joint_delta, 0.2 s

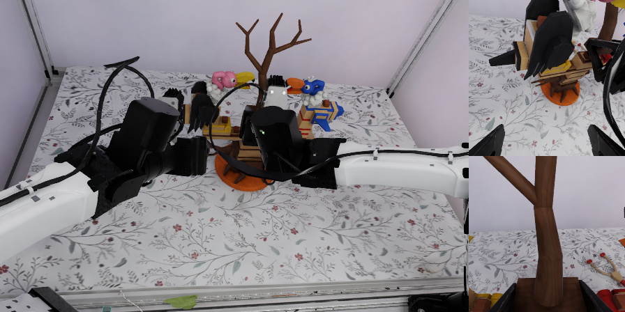R joints 63 125 97 1 57 25, 401 18 207, 97 0 -24, -1 -100 -3, 62. L joints -38 67 46 -14 -4 -25, 293 185 206, 69 -45 -56, -33 -89 30, 85. Camera -122 206 699, 62 -18 -77, -10 -98 15

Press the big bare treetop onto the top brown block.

R497502486506497498488 L500500500500500500501
